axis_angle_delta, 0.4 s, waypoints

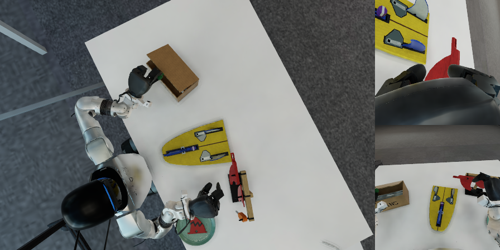R 315 -154 188, 67 47 -58, 69 -9 72, 31, tips -24 62 122, -24 107 123, -53 48 55. L 289 325 189, 83 13 -54, 53 10 84, 19, tips 23 68 120, 27 104 117, 58 47 55. Camera 298 64 1049, 2 4 -100, 92 -40 0

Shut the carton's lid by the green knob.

right position: 0.0 0.0 0.0; rotation: -0.17 -0.66 0.73 0.1; gripper: 3.6; thumb: 0.0 0.0 0.0; index: 0.0 0.0 0.0; middle: 0.0 0.0 0.0
left position: -2.1 -0.8 -4.6; rotation: 0.27 -0.96 -0.05 7.4; gripper: 0.0; middle: 0.0 0.0 0.0
